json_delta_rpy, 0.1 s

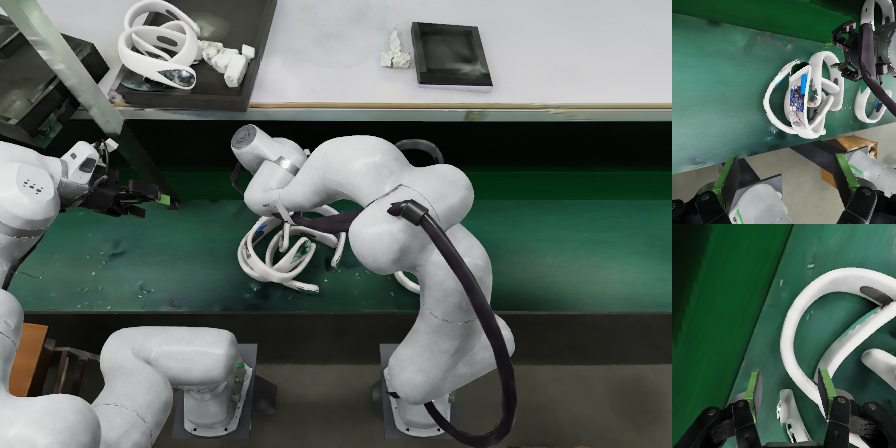R 491 80 130, 11 -24 -96, -91 -41 0, 58. L 332 376 352, 21 -51 -83, 5 -84 53, 88. Camera -102 -48 1116, 46 0 -89, 0 -100 0

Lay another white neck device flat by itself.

{}
